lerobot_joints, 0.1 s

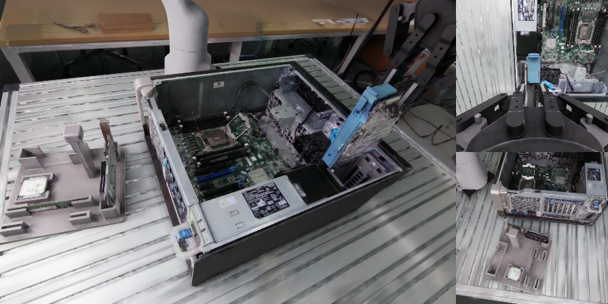R joints 23 -4 22 -118 9 114 52, 353 403 347, -7 8 -99, -81 -58 1, 23. Camera 669 199 492, -66 -1 -75, -19 97 15
{"j1.pos": 23.3, "j2.pos": -4.5, "j3.pos": 22.5, "j4.pos": -117.9, "j5.pos": 8.7, "j6.pos": 114.2, "j7.pos": 51.6, "grip.pos": 27}

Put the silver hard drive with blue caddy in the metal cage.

{"j1.pos": 23.7, "j2.pos": -3.2, "j3.pos": 23.0, "j4.pos": -116.4, "j5.pos": 8.3, "j6.pos": 114.3, "j7.pos": 52.9, "grip.pos": 10}
